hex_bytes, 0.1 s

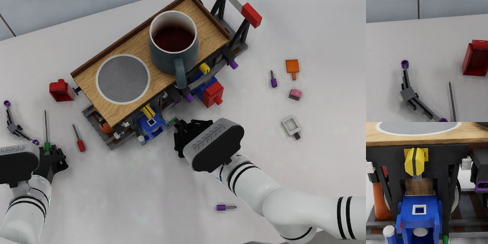R -4 901 270, -50 61 61, 78 0 63, 6. L -266 908 221, -10 75 65, 99 -1 16, 19. Camera 922, 0 96 30, 100 0 0

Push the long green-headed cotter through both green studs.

800800800800800800FFF7FD7F87FF800800800B52
